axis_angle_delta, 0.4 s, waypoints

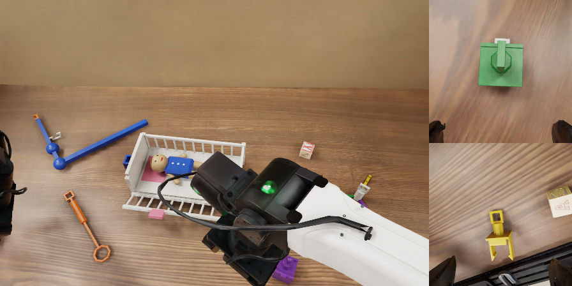R 170 -11 162, -1 18 -98, -58 -80 -14, 63. L 248 506 84, -19 46 -87, 93 37 -1, 68. Camera 7 -5 703, 60 6 -80, 5 -100 -4

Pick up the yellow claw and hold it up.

right position: -3.9 3.8 -3.7; rotation: -0.54 0.42 0.73 8.0; gripper: 6.4
left position: 0.0 0.0 0.0; gripper: 6.9
